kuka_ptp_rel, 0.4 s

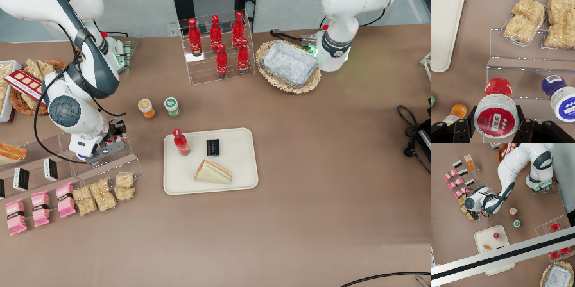R joints 3 7 16 -123 -3 115 -3, 457 149 196, -24 -11 -97, 41 -91 0, 55. Camera 859 542 1054, -38 -3 -92, 4 100 -5

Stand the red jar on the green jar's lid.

PTP_REL {A1 1.14, A2 -6.04, A3 0.86, A4 1.16, A5 2.39, A6 -6.97, A7 0.68}
GRIP(14.8)
